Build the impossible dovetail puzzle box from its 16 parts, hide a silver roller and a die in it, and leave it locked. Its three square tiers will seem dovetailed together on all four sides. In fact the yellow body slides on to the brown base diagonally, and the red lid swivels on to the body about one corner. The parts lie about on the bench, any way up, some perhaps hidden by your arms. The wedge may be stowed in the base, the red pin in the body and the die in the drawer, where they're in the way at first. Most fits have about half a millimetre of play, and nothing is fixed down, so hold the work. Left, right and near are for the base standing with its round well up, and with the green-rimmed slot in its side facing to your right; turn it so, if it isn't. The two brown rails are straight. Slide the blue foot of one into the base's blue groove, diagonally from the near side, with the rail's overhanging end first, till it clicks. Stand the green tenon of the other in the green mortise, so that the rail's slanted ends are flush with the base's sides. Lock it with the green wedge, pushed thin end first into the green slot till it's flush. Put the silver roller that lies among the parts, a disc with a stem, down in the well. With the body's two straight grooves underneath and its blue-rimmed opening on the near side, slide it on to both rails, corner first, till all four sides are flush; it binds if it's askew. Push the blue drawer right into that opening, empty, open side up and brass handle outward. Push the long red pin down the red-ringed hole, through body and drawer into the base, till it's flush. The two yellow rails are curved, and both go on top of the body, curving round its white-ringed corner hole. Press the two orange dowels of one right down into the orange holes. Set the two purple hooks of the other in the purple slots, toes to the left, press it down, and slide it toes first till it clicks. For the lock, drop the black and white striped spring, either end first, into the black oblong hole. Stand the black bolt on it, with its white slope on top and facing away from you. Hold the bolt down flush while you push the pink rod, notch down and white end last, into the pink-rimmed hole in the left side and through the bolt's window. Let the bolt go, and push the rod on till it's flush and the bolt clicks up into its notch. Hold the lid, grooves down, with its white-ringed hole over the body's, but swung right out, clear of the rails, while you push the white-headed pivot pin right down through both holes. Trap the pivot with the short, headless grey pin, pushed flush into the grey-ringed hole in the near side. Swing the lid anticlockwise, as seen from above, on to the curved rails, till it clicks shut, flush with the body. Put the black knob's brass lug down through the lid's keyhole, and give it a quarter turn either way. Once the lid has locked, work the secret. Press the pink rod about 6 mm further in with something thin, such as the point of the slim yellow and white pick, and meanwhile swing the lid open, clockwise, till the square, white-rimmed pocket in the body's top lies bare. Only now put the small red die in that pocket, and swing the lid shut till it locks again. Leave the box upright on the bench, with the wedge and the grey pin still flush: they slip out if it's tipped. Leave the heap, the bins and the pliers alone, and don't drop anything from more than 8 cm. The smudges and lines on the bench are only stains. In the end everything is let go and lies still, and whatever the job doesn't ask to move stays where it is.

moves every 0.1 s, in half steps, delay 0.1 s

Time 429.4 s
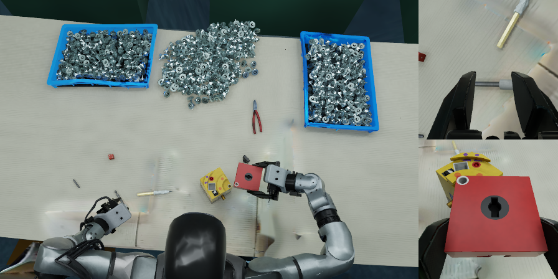C572 R530761305415549520523500597072e575720253 L436779290534568565560538429033e417704251

L502506478510424475500
L504506478510424475500
L504508476510424477500
L504510476508424477500
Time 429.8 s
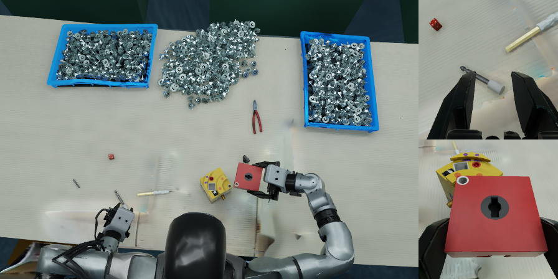C572 R530761305415549520523500597072e575720253 L438779288510558581589531467033e415712250

L504510474510426477500
L504510476510426477500
L506512475512428477500
L504512480512428477500
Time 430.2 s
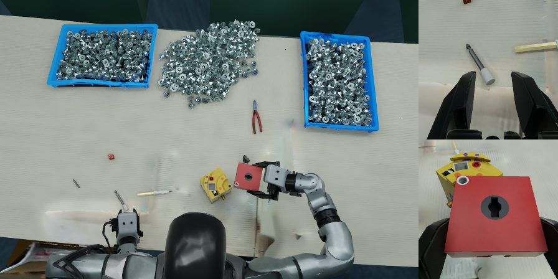C572 R530761305415549520523500597072e575720253 L439781286480552583598517513033e415727246

L502514480510438481500
L498514482509446485500e535568435
L497508488507462491500
L498500498508472495500
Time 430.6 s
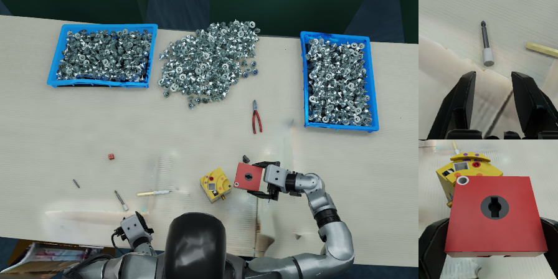C572 R530761305415549520523500597072e575720253 L440785282457552573587503549033e420741239

L498496502506486499500
L501500492502490498500
L499500494e508504475
L503500492e506502477
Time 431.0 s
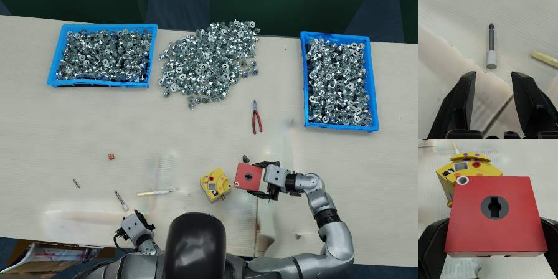C572 R530761305415549520523500597072e575720253 L439785283450550570581500558033e423745235

L504500496
L506498496
L505500494
L505500494
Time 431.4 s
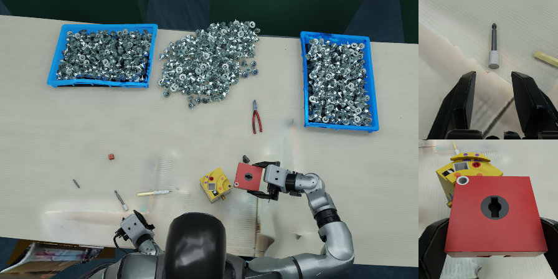C572 R530761305415549520523500597072e575720253 L439785283449550570581500559033e424745233

L505500492
L505500492
L505500492
L505500492
L505500492
L505500494
L504500496
hold
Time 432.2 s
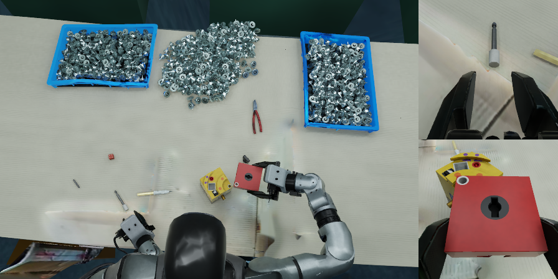C572 R530761305415549520523500597072e575720253 L439785283449550570581500559033e424745232

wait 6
L493508513
L486512521498500498500
L480516526
L480514522496498500500e503500492
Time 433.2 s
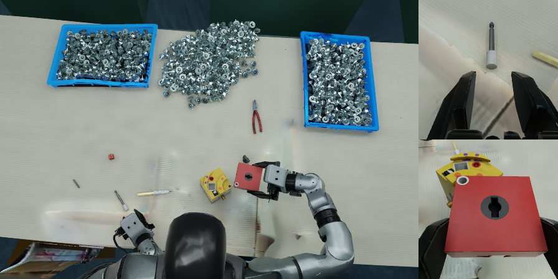C572 R530761305415549520523500597072e575720253 L438786284451551570582500558033e423745233

L483514517e507504483
L485512515
L487506517
L489508513
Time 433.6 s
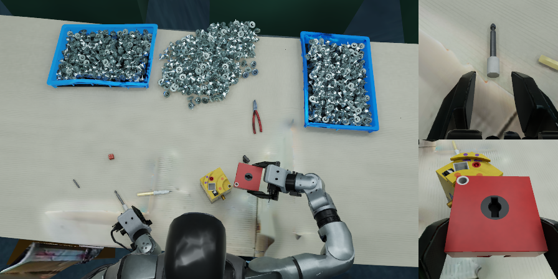C572 R530761305415549520523500597072e575720253 L436788287451552569582501558033e424745232

L489508511
L489508511e507504489
L489506511e507506487
L491504509
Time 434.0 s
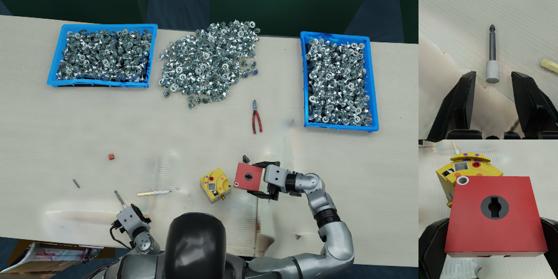C572 R530761305415549520523500597072e575720253 L435789289451553569582500558033e424746232

L493500509
L496502502
L496502502
L496502502
